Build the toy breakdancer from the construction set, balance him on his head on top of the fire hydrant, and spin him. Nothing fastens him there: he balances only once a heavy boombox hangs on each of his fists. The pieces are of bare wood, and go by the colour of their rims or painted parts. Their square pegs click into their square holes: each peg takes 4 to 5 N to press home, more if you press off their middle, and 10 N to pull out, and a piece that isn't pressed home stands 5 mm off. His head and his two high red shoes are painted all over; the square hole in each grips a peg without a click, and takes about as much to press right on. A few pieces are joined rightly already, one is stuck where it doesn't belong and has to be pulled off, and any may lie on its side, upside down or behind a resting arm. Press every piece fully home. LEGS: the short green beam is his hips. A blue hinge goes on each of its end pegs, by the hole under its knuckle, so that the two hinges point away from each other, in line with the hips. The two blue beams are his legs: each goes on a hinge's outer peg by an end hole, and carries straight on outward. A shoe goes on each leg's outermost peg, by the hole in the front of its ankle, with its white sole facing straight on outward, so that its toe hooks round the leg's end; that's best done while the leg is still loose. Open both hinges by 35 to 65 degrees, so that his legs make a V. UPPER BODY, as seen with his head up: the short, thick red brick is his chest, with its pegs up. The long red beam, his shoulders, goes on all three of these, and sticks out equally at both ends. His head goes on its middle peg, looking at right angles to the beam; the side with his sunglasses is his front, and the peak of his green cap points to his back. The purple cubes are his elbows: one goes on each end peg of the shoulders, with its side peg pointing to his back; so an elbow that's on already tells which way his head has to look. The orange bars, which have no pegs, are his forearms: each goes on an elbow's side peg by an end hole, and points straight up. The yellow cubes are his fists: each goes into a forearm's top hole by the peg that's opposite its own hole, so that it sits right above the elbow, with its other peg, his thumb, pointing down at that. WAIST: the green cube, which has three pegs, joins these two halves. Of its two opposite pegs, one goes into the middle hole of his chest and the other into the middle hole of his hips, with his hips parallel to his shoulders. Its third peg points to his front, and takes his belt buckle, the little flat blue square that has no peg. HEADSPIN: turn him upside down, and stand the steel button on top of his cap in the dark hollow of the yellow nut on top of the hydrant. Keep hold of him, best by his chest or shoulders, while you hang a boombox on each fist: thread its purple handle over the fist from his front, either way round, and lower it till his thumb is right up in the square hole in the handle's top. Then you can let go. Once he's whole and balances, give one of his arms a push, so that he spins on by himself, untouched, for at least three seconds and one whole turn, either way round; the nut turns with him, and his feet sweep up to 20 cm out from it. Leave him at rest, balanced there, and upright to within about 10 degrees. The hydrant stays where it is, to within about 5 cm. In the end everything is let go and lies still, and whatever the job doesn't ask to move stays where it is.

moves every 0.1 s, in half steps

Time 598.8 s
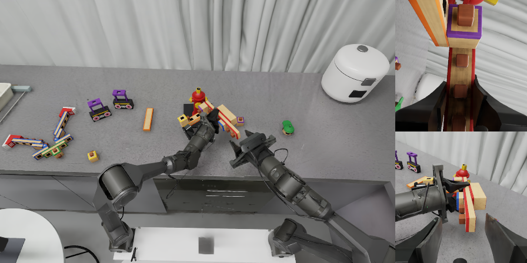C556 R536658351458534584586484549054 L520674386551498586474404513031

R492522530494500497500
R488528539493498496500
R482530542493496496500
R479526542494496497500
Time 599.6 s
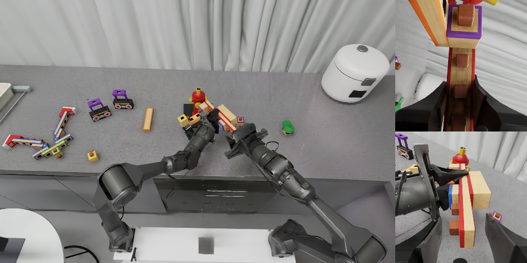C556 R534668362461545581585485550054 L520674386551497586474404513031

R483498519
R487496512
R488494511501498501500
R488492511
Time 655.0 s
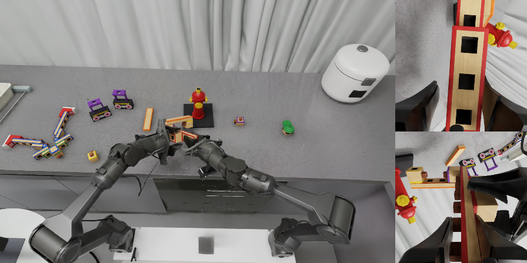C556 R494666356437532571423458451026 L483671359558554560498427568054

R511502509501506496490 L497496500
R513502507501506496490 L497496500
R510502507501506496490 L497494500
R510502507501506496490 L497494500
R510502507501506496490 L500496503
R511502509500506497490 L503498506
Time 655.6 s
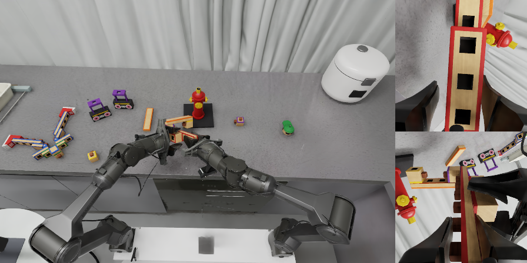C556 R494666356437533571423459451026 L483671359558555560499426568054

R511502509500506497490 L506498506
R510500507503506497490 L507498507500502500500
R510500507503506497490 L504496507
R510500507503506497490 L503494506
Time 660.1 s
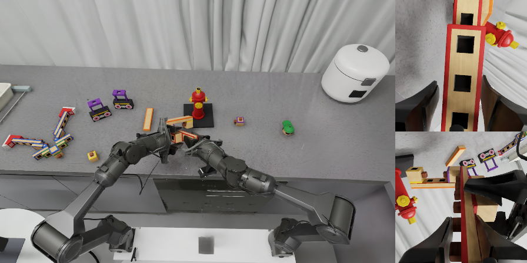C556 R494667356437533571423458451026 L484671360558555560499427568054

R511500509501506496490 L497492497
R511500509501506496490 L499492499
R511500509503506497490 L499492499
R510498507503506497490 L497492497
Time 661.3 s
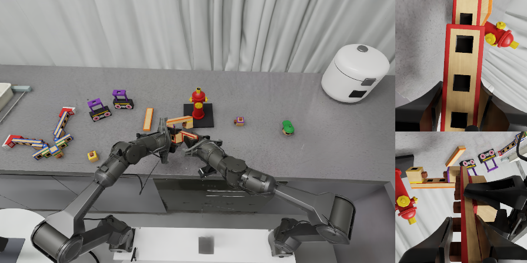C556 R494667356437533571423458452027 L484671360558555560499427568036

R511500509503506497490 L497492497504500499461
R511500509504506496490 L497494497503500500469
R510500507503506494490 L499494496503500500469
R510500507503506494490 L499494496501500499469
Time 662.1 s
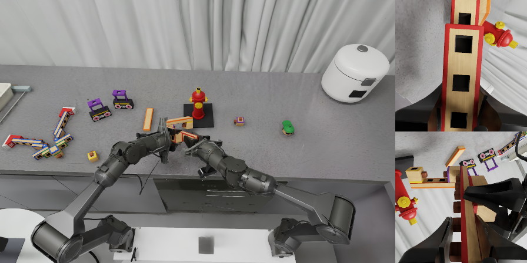C556 R494667356437533571423457452027 L484671360558555560499427568032

R511500509506506494490 L497494497
R511500509503506494490 L497494497
R511500509503506494490 L497494497
R511500509504504493490 L500494497
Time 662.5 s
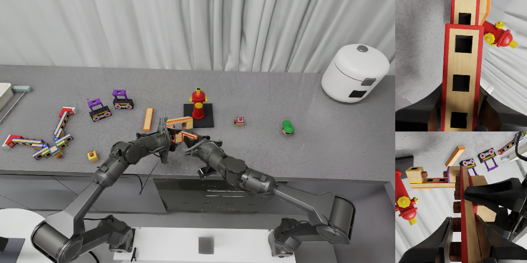C556 R494667356437533571423457452027 L484671360558555560499427568032

R511500509504504493490 L500494497
R510500507504504493490 L500494497
R510500507506504494490 L499494499
R511500509506504494490 L499494499
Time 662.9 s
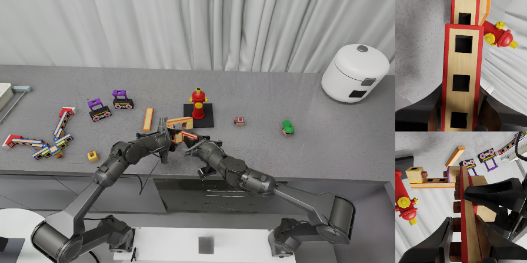C556 R494667356437533571423457452027 L484671360558555560499427568032

R511500509504506496490 L499494499
R511500509504504493490 L499494499
R511500509504504493490 L499494499
R510498507506504494490 L499494499
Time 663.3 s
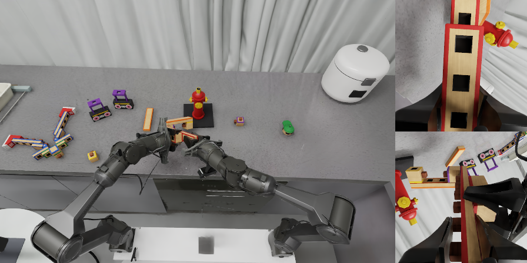C556 R494667356437533571423457452027 L484671360558555560499427568032

R511500509506504494490 L499494499
R511500509506504494490 L499494499
R510500507504504493490 L499494499
R510500507504504493490 L499494499
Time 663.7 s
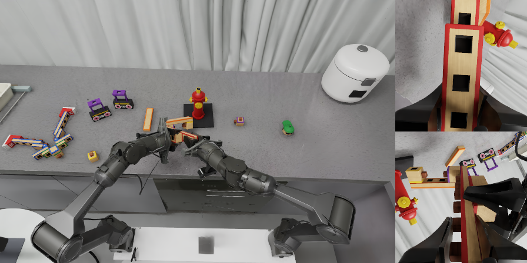C556 R494667356437533571423457452027 L484671360558555560499427568032

R511500509504504493490 L499494499
R511500509506504494490 L499494499
R511500509506504494490 L499496499
R511500509503506494490 L499496499
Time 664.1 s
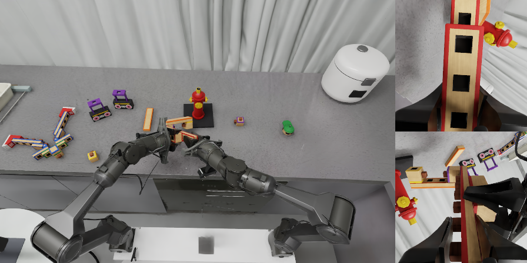C556 R494666356437533571424457452027 L484670360558555560499426568032

R511502509504506493490
R511502509504504493490
R511502509504506493490
R511502509504506493490
R511496509504506496490 L500504500
R511490509506506497490 L500510500500500503490
R511490509504506499490 L500512500
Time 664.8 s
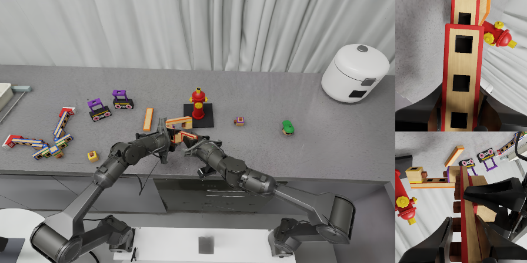C556 R494666356437532571424457452027 L484670360559554560499426567032

R511490509504506499524 L501512501
R511490509504506499524 L501512501
R511492509503506497520 L501510501
R513496507503506497500 L501506501
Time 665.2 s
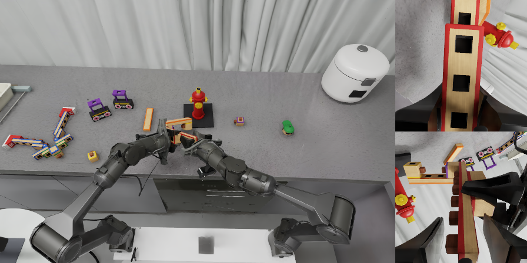C556 R494665356437531571424457451049 L484671359558555560499427568032

R514498509503506497500 L503504503
R514500509501506499500 L503504503
R513500507500506497500 L501502504
R511502509501506496500 L503502503
R513502510501506496500 L503502503
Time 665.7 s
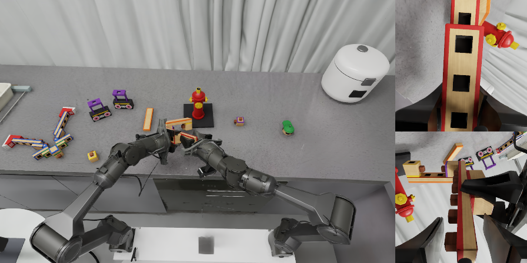C556 R494665356437531571424458451050 L483671359558555560499427568032

R513502510501506499500 L503502503
R513502510501506499500 L501502504
R513502510500508497500 L501502504
R514502509501508496500 L503502503
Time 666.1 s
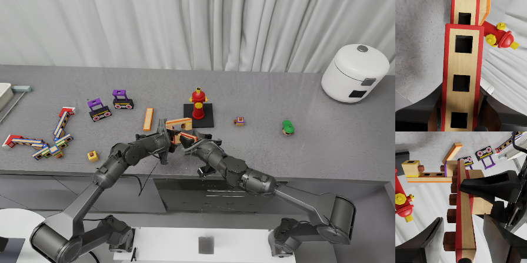C556 R493664356436531571424457450050 L483671359558555560499427568032

R515502510501508496500 L503502503
R515504510500508497500 L503502503
R514504509500508497500 L503502503
R514504509500508497500 L501502504
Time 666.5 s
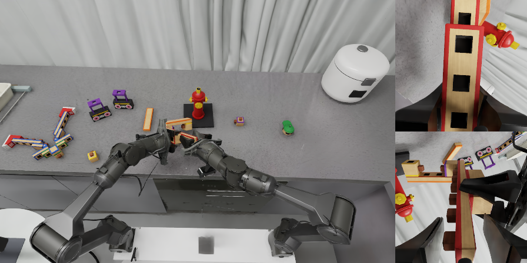C556 R493664356436531571424457450050 L484671359558555560500427568031

R515504510500508497500 L501502504
R514504512500508497500
R515502510500508497500
R515504510500508497500
R514504509500508497500
R515504510500508497500
R515504510500508497500
R515504510500508497500
R515502510500508497500
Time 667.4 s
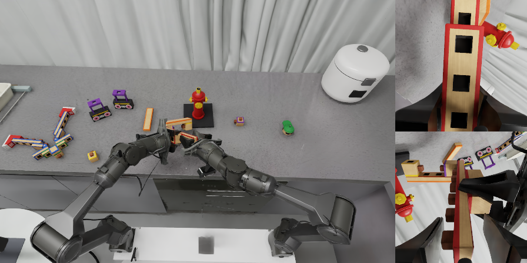C556 R494664356436531571424457450050 L484672360558555560500427568031

R515504510500508497500
R513502510500506497500
R511504509500506497500
R511502509500506497500
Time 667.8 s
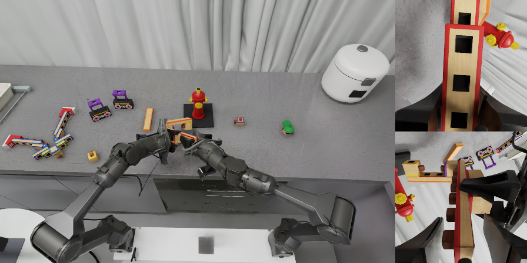C556 R494665356437531571424458451050 L484672360558555560500427568031

R511502509500506497500
R511502509500506497500
R511502509501506499500
R511502509501506499500
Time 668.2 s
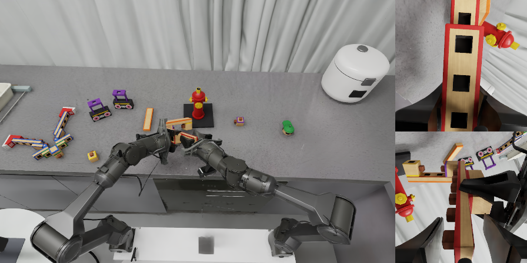C556 R494665356437531571424458451050 L484672360558555560500427568031

R527494491500506497500
R544488471500506497500
R564470469499512504500
R574460476496516513500
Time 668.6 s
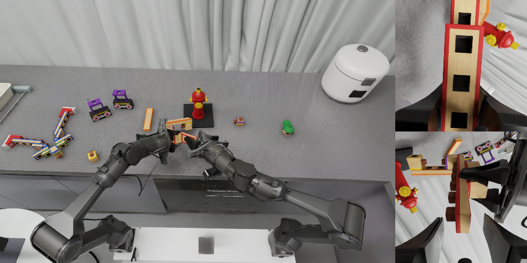C556 R500658352437528573425455452050 L484672360558555560500427568031

R569450506494522520500
R560448528491526525500
R556446543492528530500
R557438548492528535500
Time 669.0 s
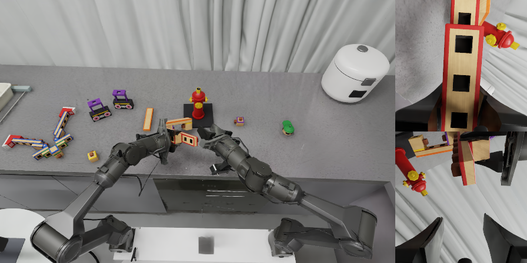C556 R510648355443521579428441463050 L484672360558555560500427568031

R560436545494526537500
R561432544496526537500
R562432538498524538500
R562432535498524538500
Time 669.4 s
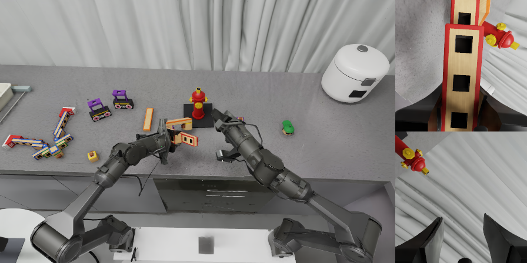C556 R520636361451510587439425474050 L484672360558555560500427568031

R566430531501522538500
R569428528501522538500
R570432527501522538523
R567436527502520540523
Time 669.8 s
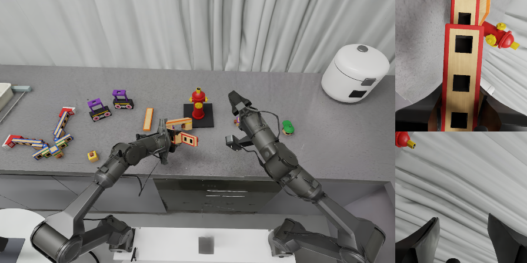C556 R532622365461499592454413480066 L484672360558555560500427568031

R564454532499518540512
R562468535498518541500
R554486542495514541500
R550500546492512541500
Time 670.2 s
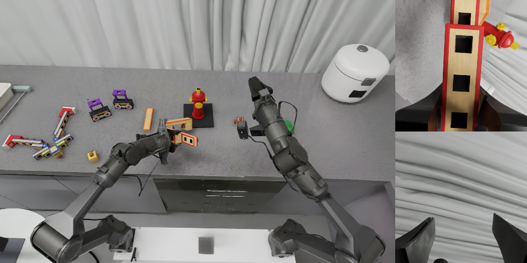C556 R544616370474492596474405485072 L484672360558555560500427568031

R549514553492512541500
R547528557488510542500
R547542563485510542500
R548552565485510539500
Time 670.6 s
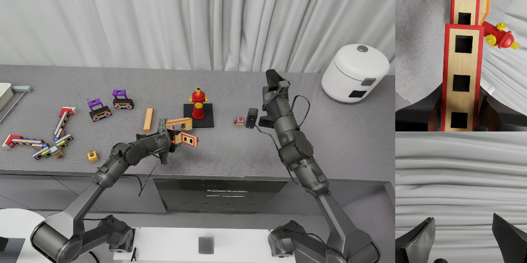C556 R555617376484489598497401489072 L484672360558555560500427568031

R553556563484508544500
R557556559484508544500
R563554553486508544500
R566554551486510546500
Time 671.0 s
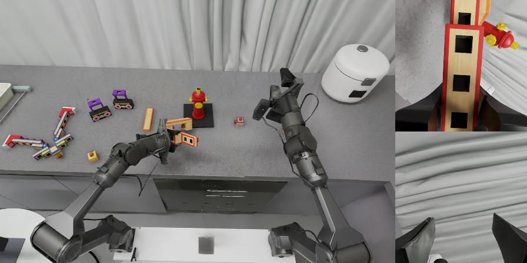C556 R566622384493491599519402493072 L484672360558555560500427568031

R543546539489506535500
R519534526491502520500
R504526518494500508500
R501524516494500506500
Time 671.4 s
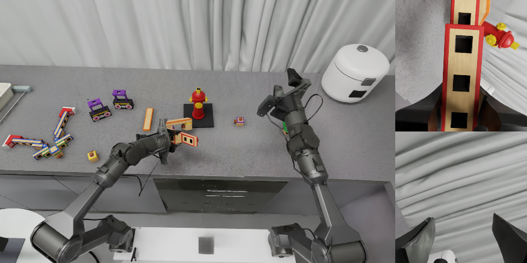C556 R570624386495492600528404494072 L484672360558555560500427568031

R501524516493500504500
R501526516493500504500
R501526516493500504500
R501526516493500507500
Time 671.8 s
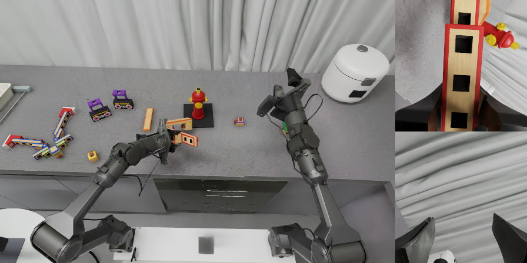C556 R570624386495492600528404493072 L484672360558555560500427568031

R501526516493500507500
R501526516493500507500
R501524516493500504500
R503524517493500504500
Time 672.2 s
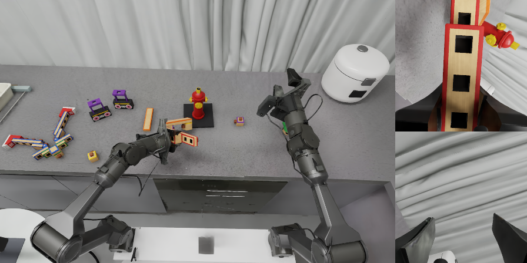C556 R570624386495492600528404493072 L484672360558555560500427568031

R503524517493500504500
R504524516491500506500
R501524516493500507500
R501524516494500506500
